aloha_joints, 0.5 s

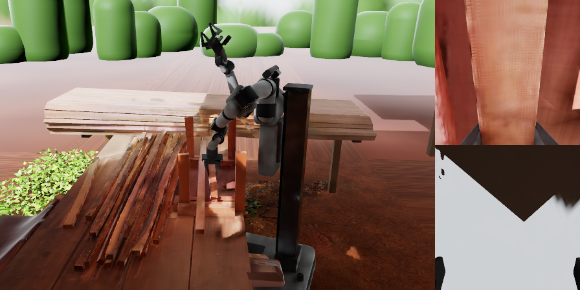R joints -35 20 7 -142 2 11 -6, 435 -105 730, 37 40 84, -16 -86 48, 89. L joints -90 83 -113 -132 32 49 -26, 251 263 71, 0 0 -100, -91 -40 0, 33. Torso joints 539. Base. Camera -421 1863 853, 35 -87 -34, -93 -37 0
[-1.566, 1.443, -1.976, -2.296, 0.560, 0.856, -0.451, 0.36, -0.609, 0.341, 0.120, -2.485, 0.042, 0.191, -0.103, 0.99, 0.539, 0.000, 0.000, 0.000]

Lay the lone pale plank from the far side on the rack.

[-1.565, 1.442, -1.974, -2.296, 0.560, 0.856, -0.448, 0.53, -0.609, 0.341, 0.120, -2.485, 0.042, 0.191, -0.103, 0.99, 0.539, 0.000, 0.000, 0.000]
